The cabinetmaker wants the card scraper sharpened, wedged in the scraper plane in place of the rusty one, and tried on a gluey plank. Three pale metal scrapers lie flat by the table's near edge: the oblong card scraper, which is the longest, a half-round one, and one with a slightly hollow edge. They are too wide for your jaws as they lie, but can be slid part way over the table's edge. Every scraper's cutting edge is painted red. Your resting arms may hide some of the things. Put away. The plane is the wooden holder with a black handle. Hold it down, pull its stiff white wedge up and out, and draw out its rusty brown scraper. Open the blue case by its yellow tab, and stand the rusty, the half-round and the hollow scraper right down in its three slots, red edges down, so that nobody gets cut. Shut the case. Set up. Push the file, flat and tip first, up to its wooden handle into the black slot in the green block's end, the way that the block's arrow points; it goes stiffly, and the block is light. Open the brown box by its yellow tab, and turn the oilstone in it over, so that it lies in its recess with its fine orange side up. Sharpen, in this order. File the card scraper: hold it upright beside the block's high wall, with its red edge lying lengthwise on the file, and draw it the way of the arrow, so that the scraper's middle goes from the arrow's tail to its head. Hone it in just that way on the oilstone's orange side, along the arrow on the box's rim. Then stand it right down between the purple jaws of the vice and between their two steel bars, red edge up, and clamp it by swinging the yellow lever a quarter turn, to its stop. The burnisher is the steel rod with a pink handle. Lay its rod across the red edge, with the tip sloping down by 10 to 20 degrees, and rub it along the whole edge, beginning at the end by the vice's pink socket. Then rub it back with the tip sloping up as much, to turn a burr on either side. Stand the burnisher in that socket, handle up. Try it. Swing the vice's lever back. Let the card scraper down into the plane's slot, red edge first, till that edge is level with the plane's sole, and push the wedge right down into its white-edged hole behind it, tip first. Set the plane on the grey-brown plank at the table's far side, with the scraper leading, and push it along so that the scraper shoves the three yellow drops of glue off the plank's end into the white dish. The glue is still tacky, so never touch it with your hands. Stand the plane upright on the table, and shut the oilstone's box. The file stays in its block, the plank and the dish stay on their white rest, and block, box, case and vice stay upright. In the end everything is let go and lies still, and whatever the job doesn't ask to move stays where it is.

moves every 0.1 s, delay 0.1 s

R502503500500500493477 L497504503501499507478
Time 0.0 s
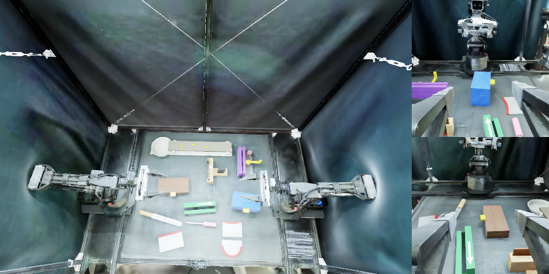C564 R537732305400499502502498600063 L460729306600496497497495400062

R504506501500500486477 L493508506502497514478
R508503501499500482486 L488506507502497518487
R511500501499501482500 L484503507502497518500
R516499500499500482500 L479503505503498519500
R520498500499500482500 L476504504503498519500
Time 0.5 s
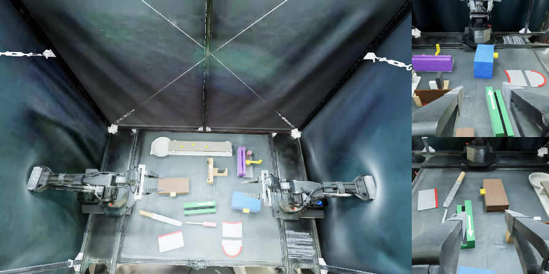C564 R541736305403523502501498600040 L454735307598520499500497400041

R524497500499501483500 L473503501502500518500
R524497500499501484500 L473502499502501516500
R520496500500500488500 L477500498501501513500
R516495499500500491500 L481498498501501510500
R513494499500500494500 L485497498500502507500
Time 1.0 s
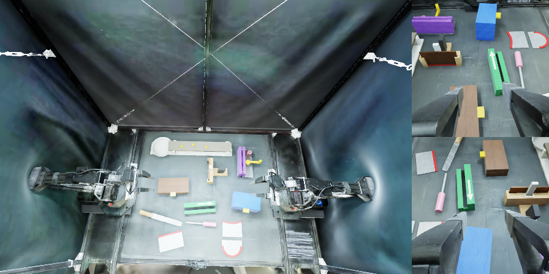C564 R551738305412547502501499600040 L443739308590544501501500400041

R512494499500500495500 L487496499500501505500
R510494499499500496500 L490495500500500504500
R508493499499500497500 L491495499500500503500
R506493499500500498500 L492496499501501503500
R506493500500500498500 L493496499501501503500
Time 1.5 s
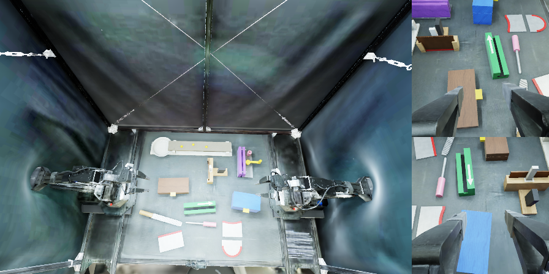C564 R556739305416554502502499600040 L437740307585553499499500400041

R506494499500499498500 L493496499500501503500
R505493499 L495495499
R502493500 L498494500
R500493500 L500494501
R499493500 L501494501
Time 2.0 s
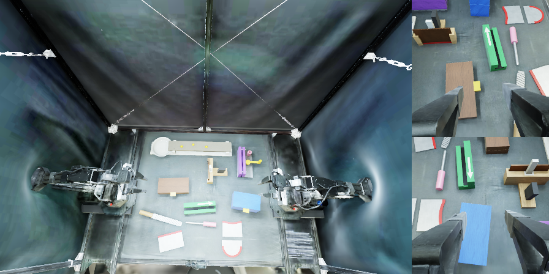C564 R558739305418557501501499600040 L434740306583556498498500400041

R499493500 L501494501
R499493500 L502494501
R499493500 L502494501
R499493500 L502494501
R499493500 L502494501
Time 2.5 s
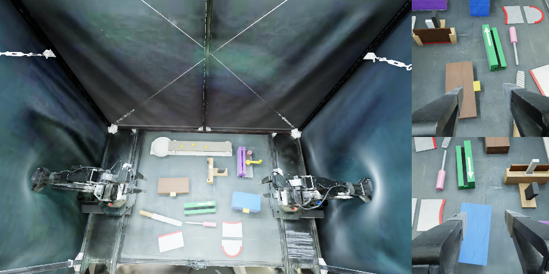C564 R558739305418557501501499600040 L434740306583556498498500400041

R498493500 L502495501
R498493500 L502495501
R498493500 L502494500
R499493500 L502495501
R498493500 L502495501
R499494500 L502494501
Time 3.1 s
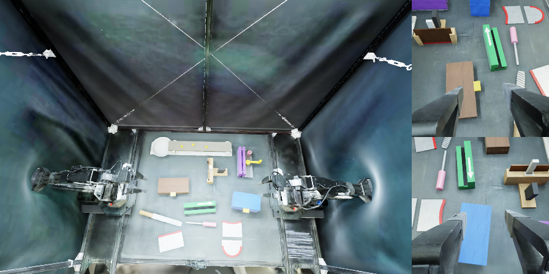C564 R558739305418557501501499600040 L434740306583556498498500400041

R499494500 L501494501
R499494500 L502494501
R499494500 L502494501
R499494499 L502495500
R498493499 L502494501
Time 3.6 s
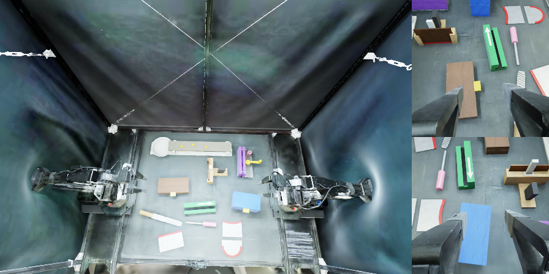C564 R558739305418557502501499600040 L434740307583556498498500400041

R498494499 L502494501
R498494499 L502495501
R498494499 L502495501
R498494499 L502494501
R499494500 L502494501
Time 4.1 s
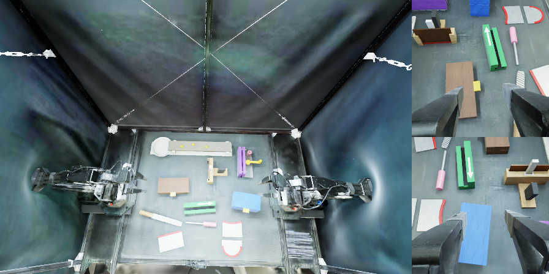C564 R558739305418557502501499600040 L434740306583556498498500400041

R498493499 L502495501
R498493499 L502495501
R488491508501501496500 L514493509502496498500
R477489516502501492500 L527491518504493496500
R470489524502504489500 L535491523505491495500
R469490527500503490500 L537492526505491495500
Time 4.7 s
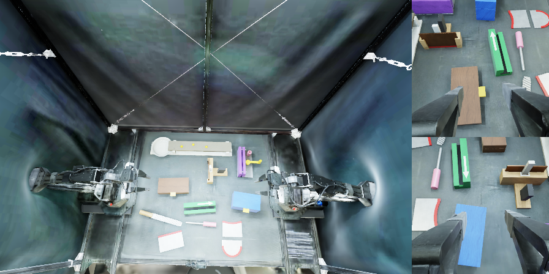C564 R554737308422562504502496600040 L439739310584554503502502400041

R469492526500500491500 L537494525505492495500
R470493530499502493500 L536494525505492495500
R472494532498501495500 L536495525506494495500
R473494532498500496500 L537496525506495494500
R475495535498501497500 L537497526506495494500
